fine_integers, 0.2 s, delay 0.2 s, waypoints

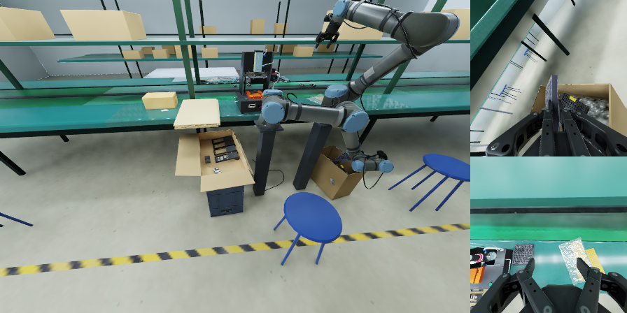R 370 -276 1153, 46 0 -89, -2 -100 -2, 88. L -133 -547 463, 81 -38 -44, -57 -40 -71, 15. Camera -926 608 1254, 77 -13 -63, -17 -99 0
36991,-27573,115329,-30427,373,-7386,8759,-13338,-54668,46280,-19232,15475,-14972,1450

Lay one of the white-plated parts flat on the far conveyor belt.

36992,-27573,115330,-30427,373,-7386,8760,-13209,-55096,46280,-19207,15454,-14989,6234
